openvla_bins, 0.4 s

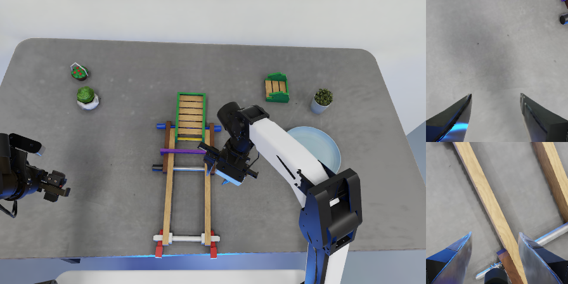R 10 94 820, -38 63 68, -87 -50 -2, 43. L -363 83 682, 8 6 99, 95 31 -10, 47. Camera 842, 8 -48 -88

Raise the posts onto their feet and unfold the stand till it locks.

120 158 118 156 133 84 127 111 142 106 126 114 102 144
